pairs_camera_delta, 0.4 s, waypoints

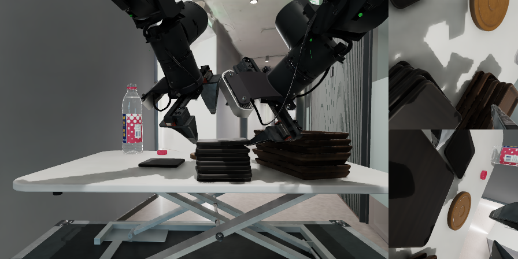R 91 -16 470, -50 55 66, -35 -83 43, 88. L 19 -12 490, 34 75 57, 41 -66 63, 88. Camera 107, 0 -100 -4

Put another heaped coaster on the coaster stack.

R: position x=+2 y=+2 z=+1 rotation rx=+0.8 ry=+0.4 rz=+0.2 | L: position x=-2 y=+5 z=-2 rotation rx=-0.4 ry=+0.0 rz=+0.0 grip=+1
